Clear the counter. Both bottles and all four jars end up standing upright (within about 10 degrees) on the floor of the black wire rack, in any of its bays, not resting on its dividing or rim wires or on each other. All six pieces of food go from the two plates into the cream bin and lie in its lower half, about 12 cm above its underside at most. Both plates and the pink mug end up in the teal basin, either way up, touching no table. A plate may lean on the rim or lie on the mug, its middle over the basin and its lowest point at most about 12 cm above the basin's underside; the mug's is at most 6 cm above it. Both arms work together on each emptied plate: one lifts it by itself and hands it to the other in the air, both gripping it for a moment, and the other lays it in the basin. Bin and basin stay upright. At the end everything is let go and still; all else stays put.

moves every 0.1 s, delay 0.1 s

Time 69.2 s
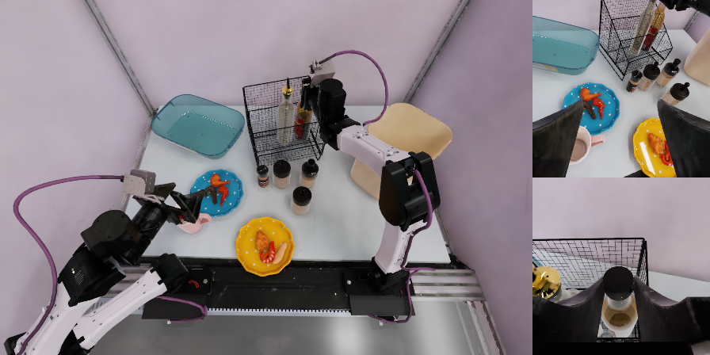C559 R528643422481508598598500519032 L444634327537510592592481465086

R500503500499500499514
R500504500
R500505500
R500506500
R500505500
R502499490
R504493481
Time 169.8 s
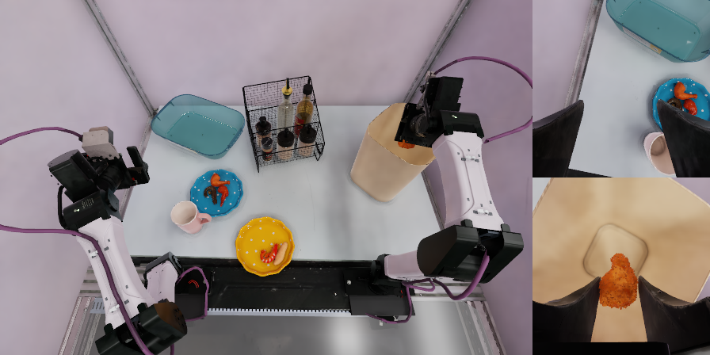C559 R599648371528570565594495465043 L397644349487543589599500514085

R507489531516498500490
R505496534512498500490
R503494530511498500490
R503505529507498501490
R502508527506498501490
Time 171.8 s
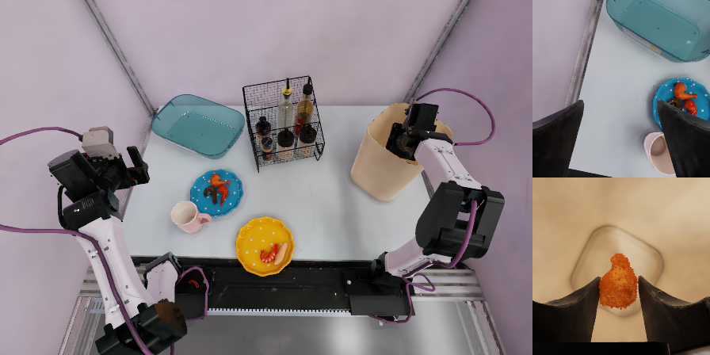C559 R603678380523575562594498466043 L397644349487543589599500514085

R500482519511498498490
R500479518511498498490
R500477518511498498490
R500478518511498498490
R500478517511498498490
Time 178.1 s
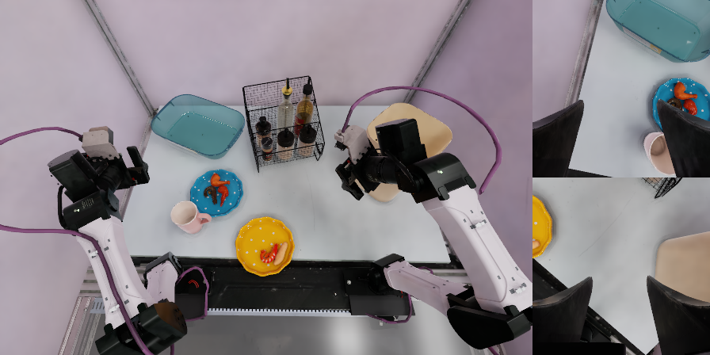C559 R547648337461575553568484572063 L397644349487543589599500514085

R472534478495486494500
R471532480496486495500
R471530482497487496500
R470531483497488496500
R469533483497488495500
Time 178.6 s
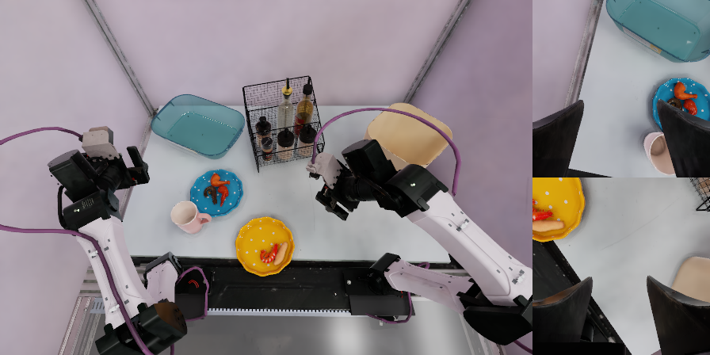C559 R535657327455581538547485587063 L397644349487543589599500514085

R469533484496488495500
R468534484496488495500
R469535484496487495500
R469534484496487495500
R469535484496487495500
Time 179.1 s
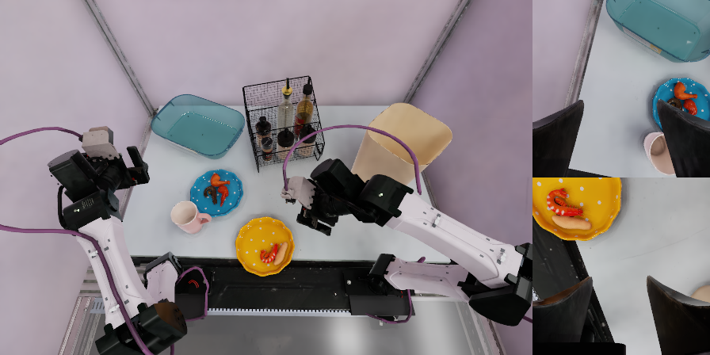C559 R522666318452584524527487596063 L397644349487543589599500514085

R468535484496486495500
R469534483496486496500
R469535482496484496500
R468536481495482496500
R470534481495482496500
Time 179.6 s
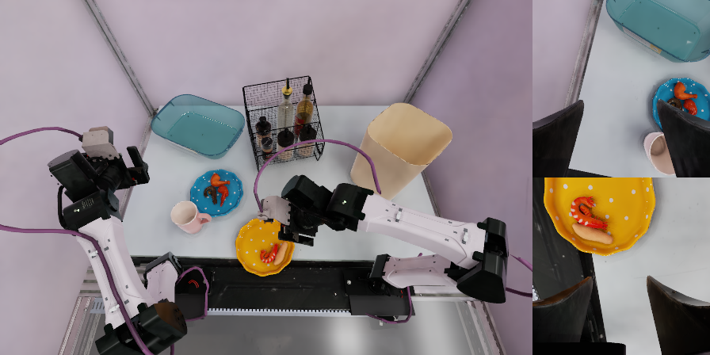C559 R510676312453588512508490599063 L397644349487543589599500514085

R469535481495481496500
R470531482496482497500
R470526483496483498500
R476517488497487500500
R479512491498489501500
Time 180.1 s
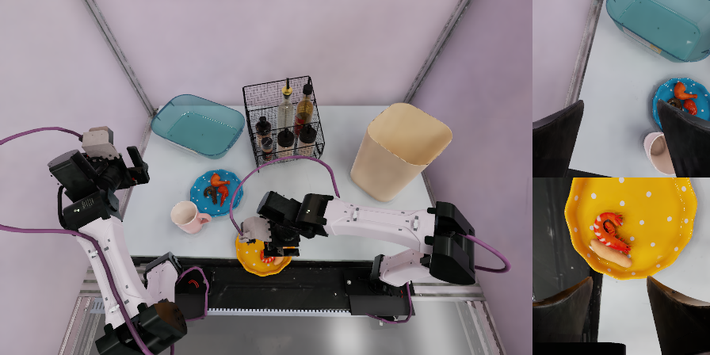C559 R500688305459591498487497599063 L397644349487543589599500514085

R482510492498490501500
R483511491498490500500
R485513491497491500500
R489512491497492499500
R492509493498494500500
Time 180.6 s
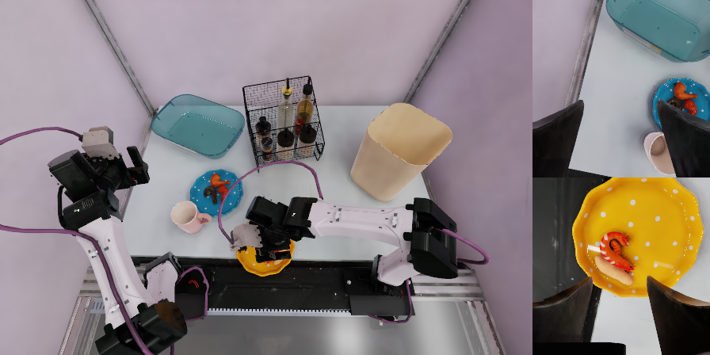C559 R494691303460591493478498598063 L397644349487543589599500514085

R491508493498494500500
R492509493498494500500
R491510493497494499500
R492510493497494499500
R494508494498495499500
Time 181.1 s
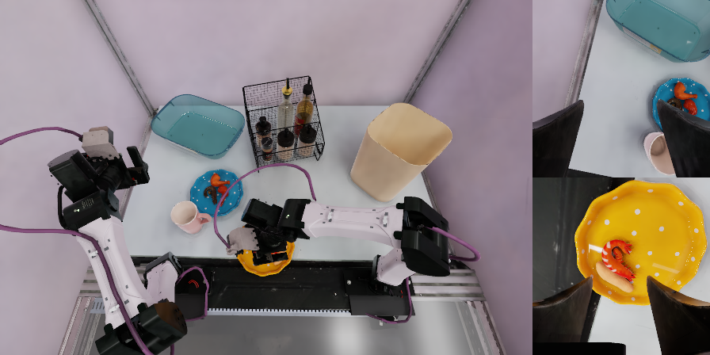C559 R491692302461591490474499596063 L397644349487543589599500514085

R497506494498496500500
R498505495498497500500
R499505496498497500500
R499505496498498500500
R499505496
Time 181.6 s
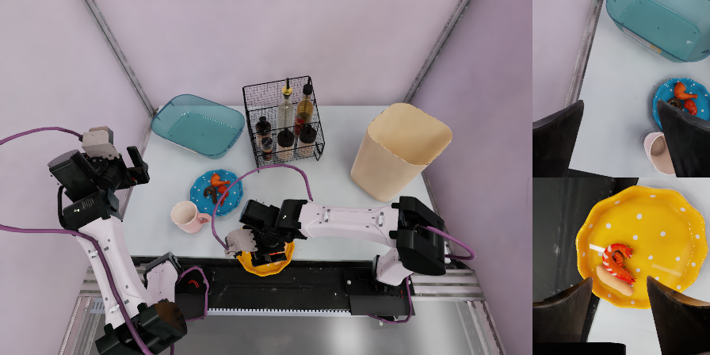C559 R490693302461591489472499596063 L397644349487543589599500514085

R499505496
R501505497
R502505497
R502503498
R503503499
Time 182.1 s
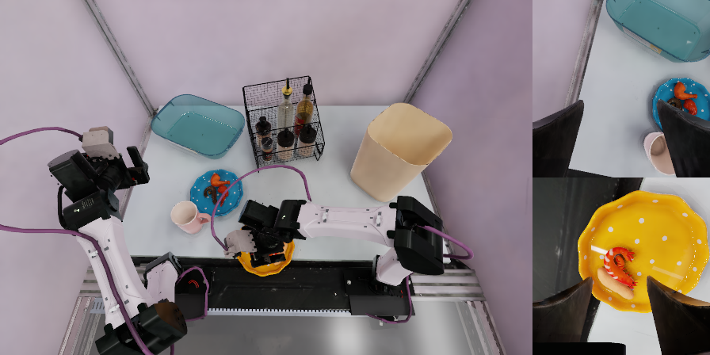C559 R489693301460591488470500595063 L397644349487543589599500514085

R503503499
R503503500
R503503500
R503503499
R503503500
R502502500
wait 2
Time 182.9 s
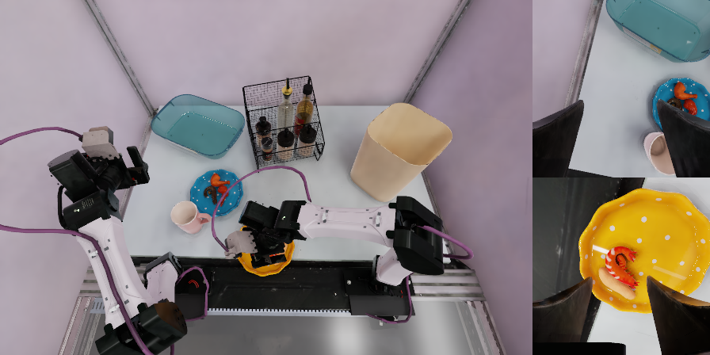C559 R490694301461591487470501595063 L397644349487543589599500514085

hold
R497510500
R495518499
R494520499
R494519499
R493514501
R493512502
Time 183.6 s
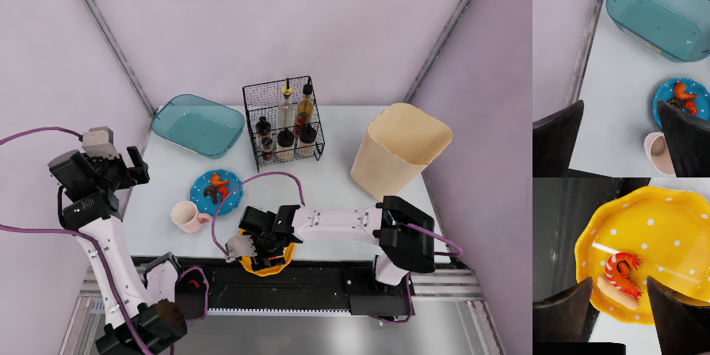C559 R490701300463592486469502595063 L397644349487543589599500514085

R495509502
R496508501
R496507501
R497508501
R497509501
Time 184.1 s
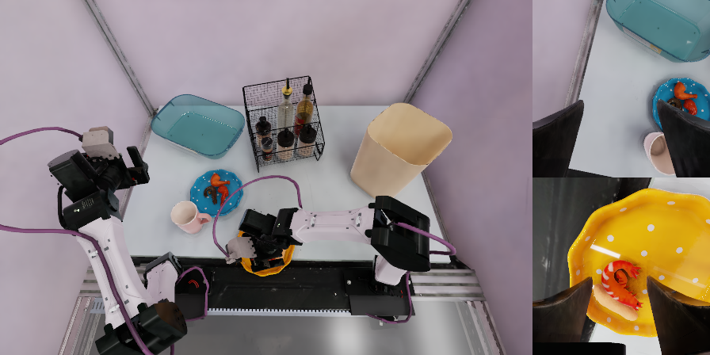C559 R489705300462591487469501595063 L397644349487543589599500514085

R498508500
R498505501
R498502501
R498502500
hold
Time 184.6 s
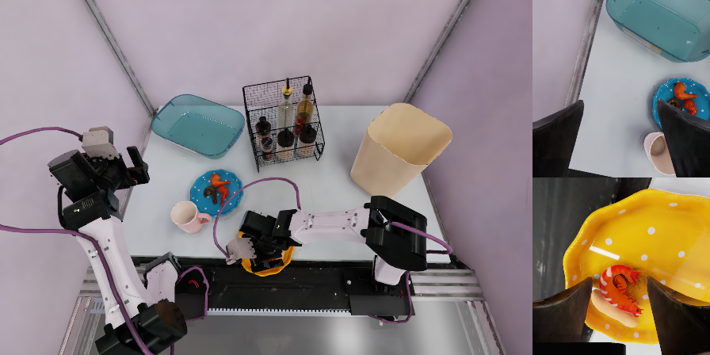C559 R489707300461591487469501595063 L397644349487543589599500514085

hold
hold
hold
hold
R502501500
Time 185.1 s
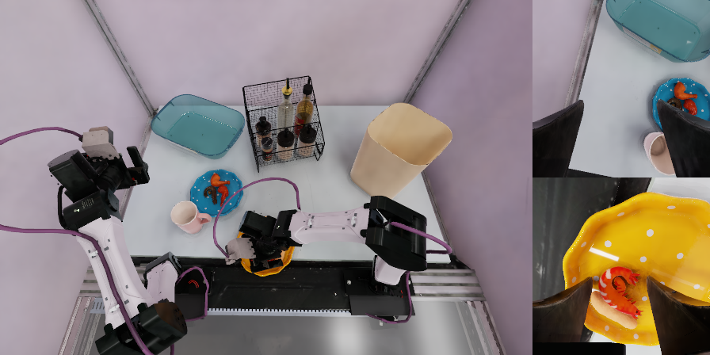C559 R488707300460591487469500595063 L397644349487543589599500514085

R502501500
R502501500500500498460
R502501500500500498460
R503501499500500498460
R503501499500500498460
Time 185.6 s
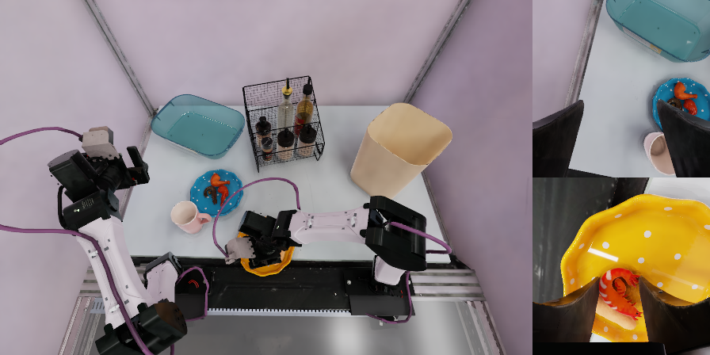C559 R488707301460591488470499595045 L397644349487543589599500514085

R503501499500500498460
R503501499499500498460
R503501499
R503501499
R503501499
R503501499
R503501499
R503501499
R503501499
R503501499
R503488499
R503475499
R508461502500502499490
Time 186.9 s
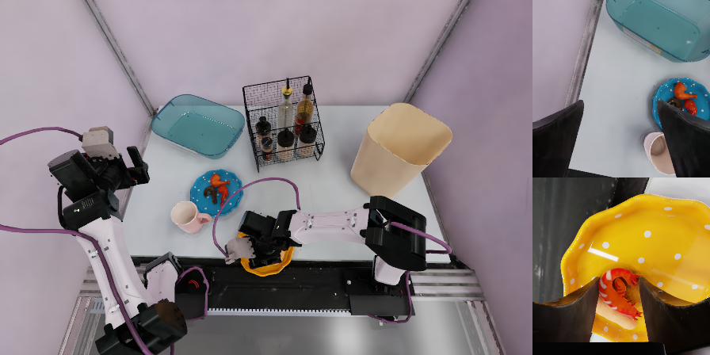C559 R488707301461591488470500595045 L397644349487543589599500514085

R508447507501505501490
R516438518504512506490
R524432529506518509490
R533434538508524509490
R541441541508527508490
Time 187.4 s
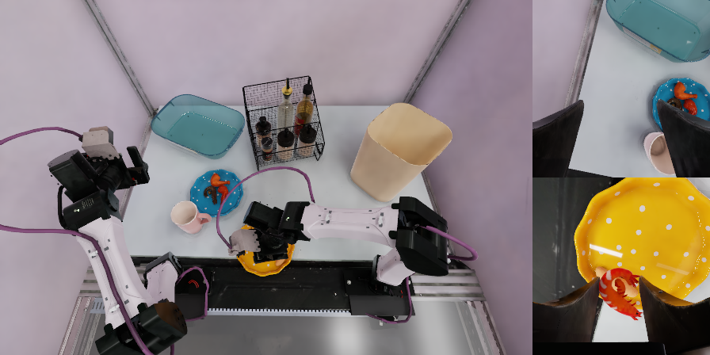C559 R494693303459591492479499598045 L397644349487543589599500514085

R546450539507528505490
R549455537507528504490
R549455536507528504490
R549454536507528505490
R549451538508528505490
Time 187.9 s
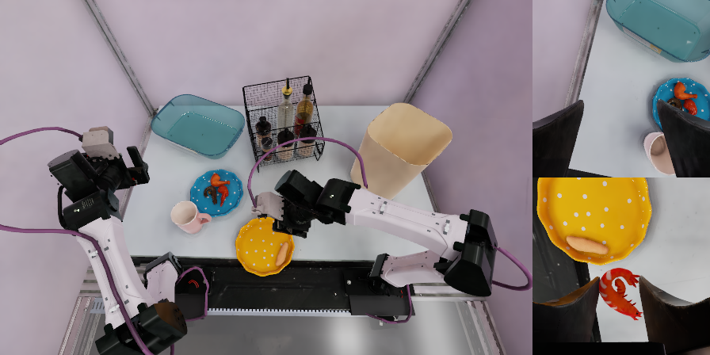C559 R509676317453587514513492599045 L397644349487543589599500514085

R547447540509528506490
R545443542510527507490
R546441542510527508490
R547441542510527507490
R548441541510526507490
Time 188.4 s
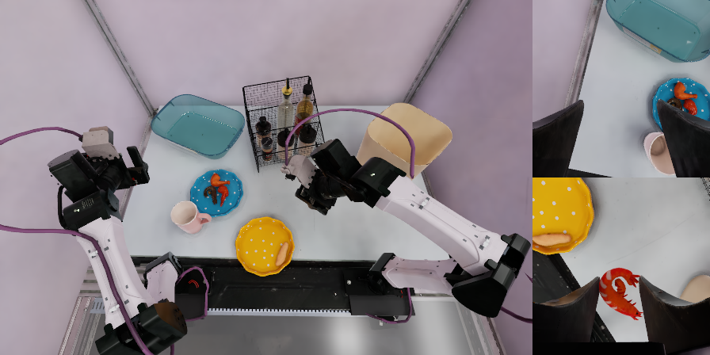C559 R526662332457584534547488587045 L397644349487543589599500514085

R548441541511526506490
R549442542511526506490
R549444543510526505490
R549446545509525505490
R544452539509523504490
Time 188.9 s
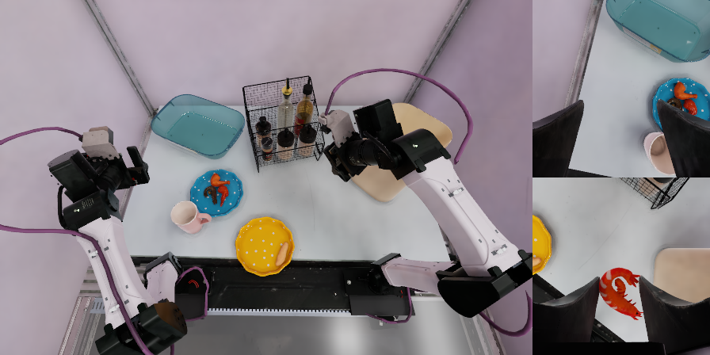C559 R544644349467577555574485565045 L397644349487543589599500514085

R540458533508521504490
R535463526508518504490
R537465525509519504490
R540466525510521504490
R537469521510519503490
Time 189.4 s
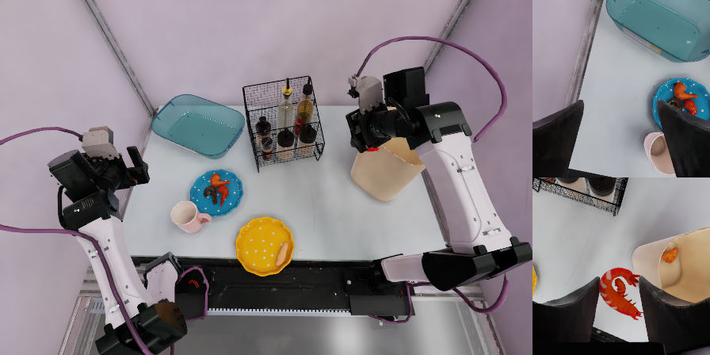C559 R558634363479573565589487544045 L397644349487543589599500514085

R539471522511520504490
R542472523512522504490
R537473521512519503490
R539476522514521503490
R542478522516522503490
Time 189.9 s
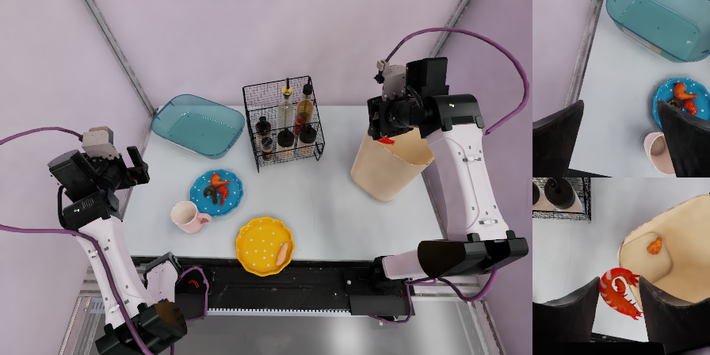C559 R571633369492571570597490521045 L397644349487543589599500514085

R536479518515518502490
R540488514515520502490
R541491512515521502490
R536489509515519502490
R541487509517521502490
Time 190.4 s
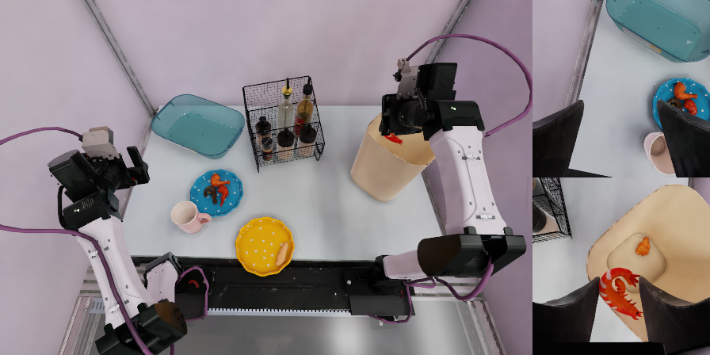C559 R582638373504568573600494500045 L397644349487543589599500514085

R543485510519522501490
R538484508518519501490
R538489511515519500490
R536493515514518500490
R531493514512515500490
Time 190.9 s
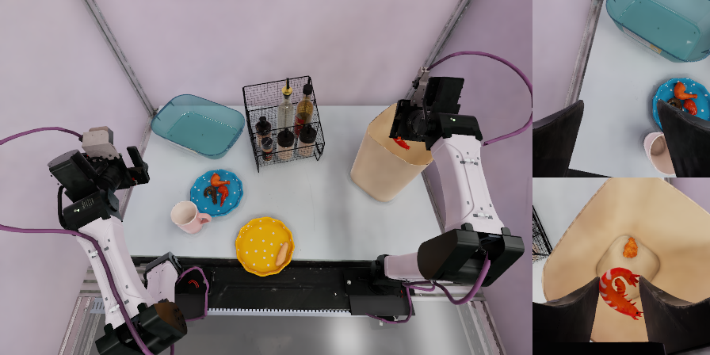C559 R593645375517565574598498479045 L397644349487543589599500514085

R528503516508512500490
R524510520504509500490
R519507517504507499490
R517513517501505499490
R516515516501504499490
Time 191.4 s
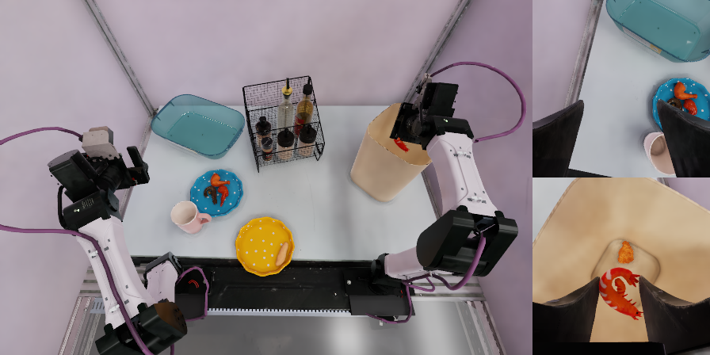C559 R599654380522567571595501470045 L397644349487543589599500514085

R515506515503504498490
R515512513502503498490
R513513511503503498490
R513506510505502498490
R512506509505502497490
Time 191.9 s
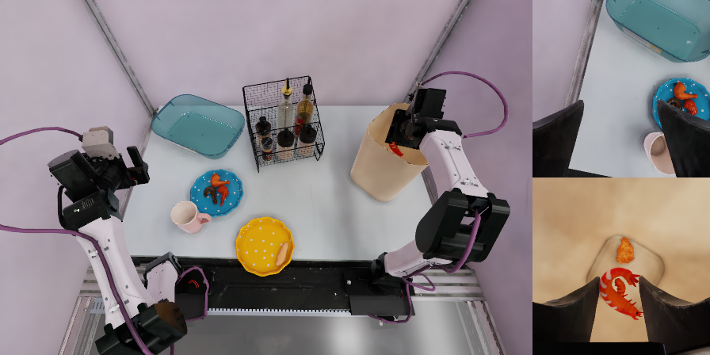C559 R600666382521572566595501469045 L397644349487543589599500514085

R512502509507501497490
R511501510507501497490
R511500509507501497490
R511494510507501497490
R511492509508501497490
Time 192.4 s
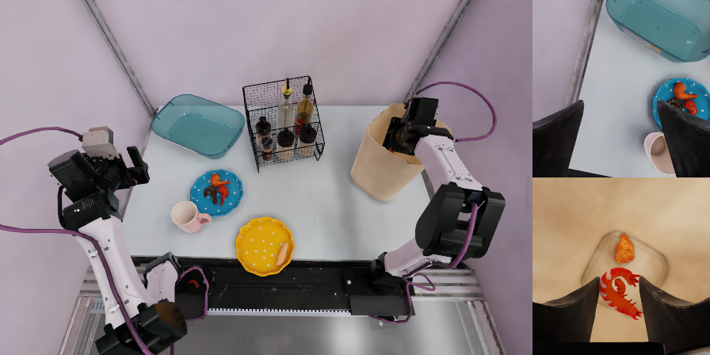C559 R600673383521573564595501468045 L397644349487543589599500514085

R510491509508500497490
R510493508507500497490
R510493507506500497490
R510492508506500496490
R510492508506500497490
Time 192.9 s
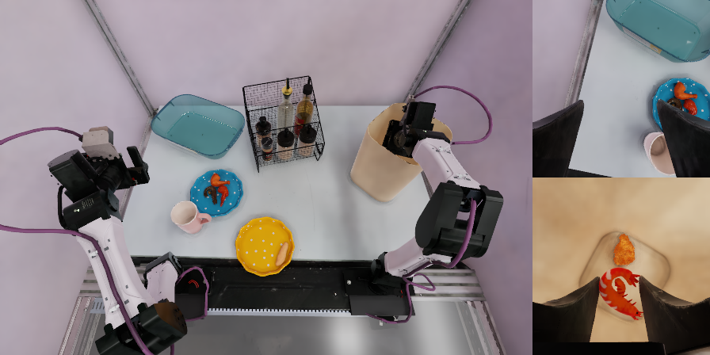C559 R600677383522573565595501468045 L397644349487543589599500514085

R510491507506500497490
R510488507506500497490
R510487507506500497490
R510486507506500497490
R510486507506500497490
